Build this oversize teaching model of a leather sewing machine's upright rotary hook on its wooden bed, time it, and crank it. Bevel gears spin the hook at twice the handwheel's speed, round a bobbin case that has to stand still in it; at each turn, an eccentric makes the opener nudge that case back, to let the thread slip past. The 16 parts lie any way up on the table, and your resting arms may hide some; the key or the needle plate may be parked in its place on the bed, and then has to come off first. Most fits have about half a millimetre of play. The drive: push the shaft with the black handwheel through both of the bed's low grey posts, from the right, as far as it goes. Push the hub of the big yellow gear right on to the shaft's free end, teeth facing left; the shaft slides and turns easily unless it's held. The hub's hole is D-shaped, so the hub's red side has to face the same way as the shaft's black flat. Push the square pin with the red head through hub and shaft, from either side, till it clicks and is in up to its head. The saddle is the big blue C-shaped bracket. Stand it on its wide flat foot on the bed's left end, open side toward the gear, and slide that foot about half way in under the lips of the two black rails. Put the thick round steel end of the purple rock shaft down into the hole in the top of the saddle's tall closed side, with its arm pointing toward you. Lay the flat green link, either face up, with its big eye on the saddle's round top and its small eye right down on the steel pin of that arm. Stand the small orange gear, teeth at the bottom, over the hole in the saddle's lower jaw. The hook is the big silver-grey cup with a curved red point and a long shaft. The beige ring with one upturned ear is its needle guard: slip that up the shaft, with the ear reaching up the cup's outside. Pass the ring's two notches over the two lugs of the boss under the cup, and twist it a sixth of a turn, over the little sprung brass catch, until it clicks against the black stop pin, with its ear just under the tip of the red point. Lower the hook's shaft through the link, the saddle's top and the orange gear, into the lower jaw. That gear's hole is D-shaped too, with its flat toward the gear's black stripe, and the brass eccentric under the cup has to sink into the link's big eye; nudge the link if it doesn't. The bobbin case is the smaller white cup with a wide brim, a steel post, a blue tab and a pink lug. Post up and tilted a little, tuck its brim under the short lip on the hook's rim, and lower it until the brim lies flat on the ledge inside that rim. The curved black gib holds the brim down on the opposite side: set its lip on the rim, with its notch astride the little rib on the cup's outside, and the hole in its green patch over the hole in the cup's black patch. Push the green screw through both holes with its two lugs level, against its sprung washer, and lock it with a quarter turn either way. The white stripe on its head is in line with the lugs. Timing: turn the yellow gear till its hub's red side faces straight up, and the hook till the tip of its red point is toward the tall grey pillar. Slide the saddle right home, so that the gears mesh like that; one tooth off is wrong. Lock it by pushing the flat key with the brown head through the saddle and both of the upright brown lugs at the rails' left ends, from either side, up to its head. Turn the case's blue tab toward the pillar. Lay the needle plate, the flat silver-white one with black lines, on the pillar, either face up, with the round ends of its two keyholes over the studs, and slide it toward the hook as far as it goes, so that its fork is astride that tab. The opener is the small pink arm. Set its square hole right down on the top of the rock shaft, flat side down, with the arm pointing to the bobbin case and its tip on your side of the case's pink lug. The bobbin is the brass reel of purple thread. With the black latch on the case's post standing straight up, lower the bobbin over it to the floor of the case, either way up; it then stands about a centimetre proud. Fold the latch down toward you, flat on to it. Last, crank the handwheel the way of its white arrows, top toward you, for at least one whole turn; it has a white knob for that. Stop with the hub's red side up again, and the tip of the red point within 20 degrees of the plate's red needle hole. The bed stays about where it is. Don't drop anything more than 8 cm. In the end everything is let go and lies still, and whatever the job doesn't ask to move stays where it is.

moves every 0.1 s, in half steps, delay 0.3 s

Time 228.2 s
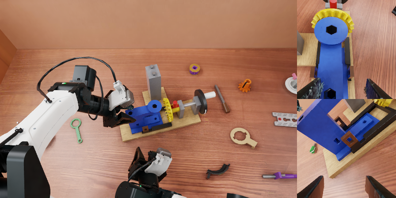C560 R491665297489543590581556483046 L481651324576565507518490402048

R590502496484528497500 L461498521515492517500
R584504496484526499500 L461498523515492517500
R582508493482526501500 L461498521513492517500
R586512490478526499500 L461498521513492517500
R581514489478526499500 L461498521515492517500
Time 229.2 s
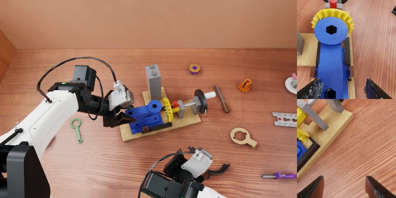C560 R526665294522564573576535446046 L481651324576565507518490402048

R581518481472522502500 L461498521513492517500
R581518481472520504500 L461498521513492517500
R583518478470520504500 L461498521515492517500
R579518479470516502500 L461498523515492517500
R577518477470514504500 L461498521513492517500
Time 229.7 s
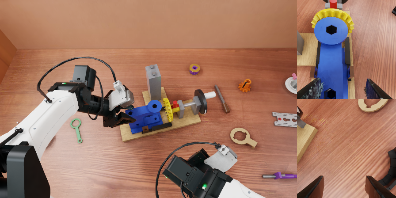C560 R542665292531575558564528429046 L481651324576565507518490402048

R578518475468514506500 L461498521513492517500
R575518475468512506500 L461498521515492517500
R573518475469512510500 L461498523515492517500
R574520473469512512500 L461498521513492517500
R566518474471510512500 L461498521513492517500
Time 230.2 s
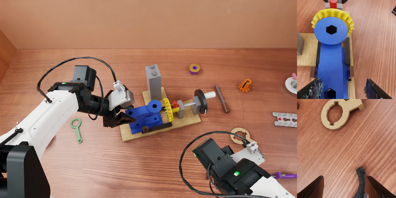C560 R560665290536584541549520415046 L481651324576565507518490402048

R565518476471508514500 L461498521515492517500
R567516478471510518500 L461498523515492517500
R561512482475508518500 L461498521513492517500
R559506490479508521496 L461498521513492517500
R564500496482510525500 L461498521513492517500
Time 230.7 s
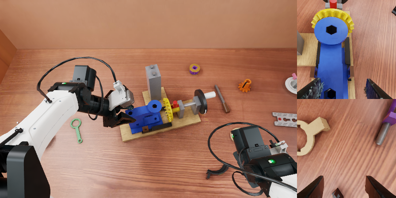C560 R577668285534592521533510406046 L481651324576565507518490402048

R558500498485510523500 L461498523515492517500
R558502500488508525500 L461498523515492517500
R556502498490510525500 L461498523515492517500
R556500500490510525500 L461498521513492517500
R534500504495504518500 L461498521513492517500
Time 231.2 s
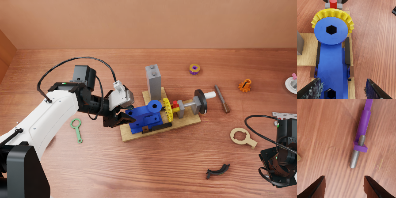C560 R592669282524597506518501402042 L481651324576565507518490402048

R529500508497502516500 L461498521513492517500
R528500506499504514500 L461498523515492517500
R532500506497506514500 L461498523515492517500
R526500504499506514500 L461498521513492517500
R522502505499506512500 L461498521513492517500
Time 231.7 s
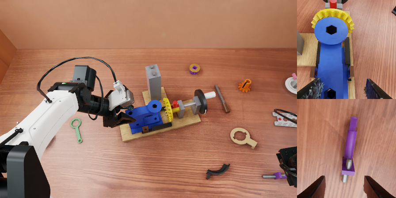C560 R601669280514599500510498401042 L481651324576565507518490402048

R518502505499504510500 L461498523515492517500
R518502505499504510500 L461498523515492517500
R520500505499506510500 L461498521513492517500
R520500505499506510500 L461498521513492517500
R515502507501504508500 L461498523515492517500
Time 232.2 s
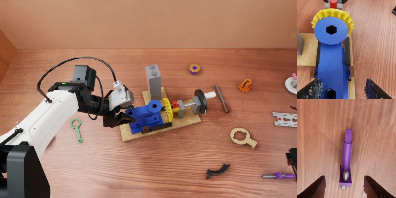C560 R606669280509600497506497400042 L481651324576565507518490402048

R509502507501502508500 L461498523515492517500
R505502508500500506500 L461498521513492517500
R505502508 L461498521513492517500
R504502506 L461498521515492517500
R504502506 L461498523515492517500
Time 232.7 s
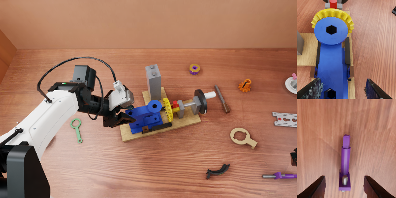C560 R608669279507600497504497400042 L481651324576565507518490402048

R504502506 L461498521513492517500
R504502506 L461498521513492517500
R504502506 L461498521513492517500
R502502506 L461498523515492517500
L461498523515492517500
L461498521513492517500
L461498521513492517500
L461498523515492517500
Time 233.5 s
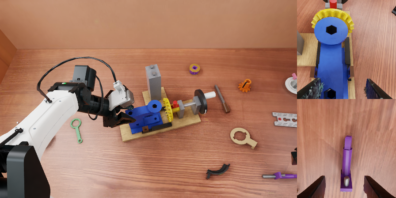C560 R608670280505600497504497400042 L481651324576565507518490402048

L461498523515492517500
L461498521513492517500
L461498521513492517500
L461498523515492517500
L461498523515492517500
L461498521513492517500
L461498521513492517500
L461498523513492517500
L461498523515492517500
L461498523515492517500
L461498523513492517500
R498524496502504498500 L461498521513492517500
R496546494506506496500 L461498523515492517500
R489560487504508496500 L461498523515492517500
R480550477498508502500 L461498521513492517500
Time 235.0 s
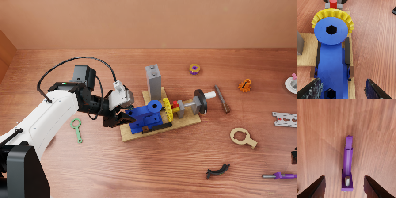C560 R608670281505600497504497400042 L481651324576565507518490402048

R483542481498508502500 L461498521513492517500
R487540485498506500500 L461498523515492517500
R487544483496506502500 L461498523515492517500
R487540483496506502500 L461498521513492517500
R487536485496504502500 L461498521513492517500
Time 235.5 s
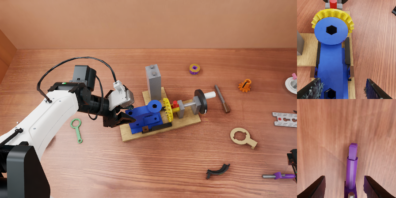C560 R609678281509600502502501400042 L481651324576565507518490402048

R487530483 L461498521513492517500
R487530483 L461498523515492517500
R489530485 L461498523515492517500
R489530485 L461498521513492517500
R489524483 L461498521513492517500
